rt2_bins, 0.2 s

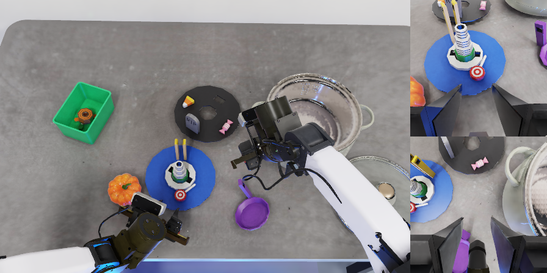R 336 -145 158, 39 18 -90, 41 -91 0, 36. L 233 58 60, 70 -36 -62, -45 -89 1, 41. Camera -39 -15 904, 48 -2 -88, -1 -100 1

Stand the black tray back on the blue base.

0 128 128 128 128 128 128 150 140 123 117 128 128 128 133
